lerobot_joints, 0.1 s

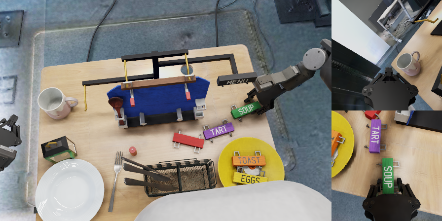R joints 58 45 -86 -44 23 -29 71, 411 -300 28, -14 56 -82, 97 24 0, 42. L joints 14 95 48 -95 -19 -41 37, 402 422 203, 92 -34 -18, -36 -62 -70, 0. Camera 96 43 912, 36 -5 -93, -13 -99 0
{"right_j1.pos": 57.7, "right_j2.pos": 44.8, "right_j3.pos": -85.6, "right_j4.pos": -43.7, "right_j5.pos": 22.9, "right_j6.pos": -28.8, "right_j7.pos": 71.2, "right_grip.pos": 57, "left_j1.pos": 13.8, "left_j2.pos": 94.7, "left_j3.pos": 47.9, "left_j4.pos": -94.9, "left_j5.pos": -19.5, "left_j6.pos": -41.2, "left_j7.pos": 37.3, "left_grip.pos": 0}

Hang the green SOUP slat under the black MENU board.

{"right_j1.pos": 57.0, "right_j2.pos": 44.7, "right_j3.pos": -85.8, "right_j4.pos": -44.2, "right_j5.pos": 22.5, "right_j6.pos": -28.7, "right_j7.pos": 70.3, "right_grip.pos": 58, "left_j1.pos": 13.8, "left_j2.pos": 94.7, "left_j3.pos": 47.9, "left_j4.pos": -94.9, "left_j5.pos": -19.5, "left_j6.pos": -41.2, "left_j7.pos": 37.3, "left_grip.pos": 0}
